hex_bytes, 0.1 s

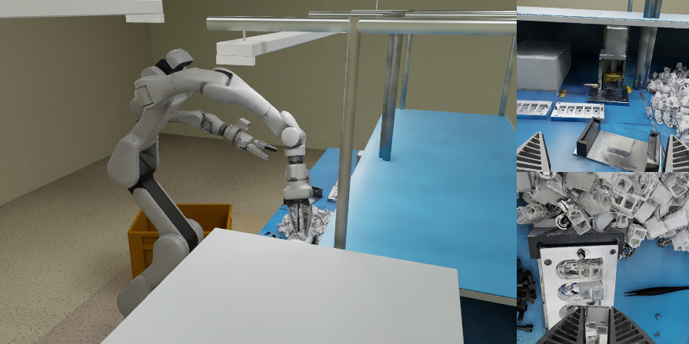R 155 754 1455, 8 93 -36, 90 -22 -37, 23. L 57 649 2027, 87 36 -33, -34 -2 -94, 119. Camera 848, 0 34 94, 100 0 0

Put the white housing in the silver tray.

8047FD7FF800800800DEB80080080080080080001E
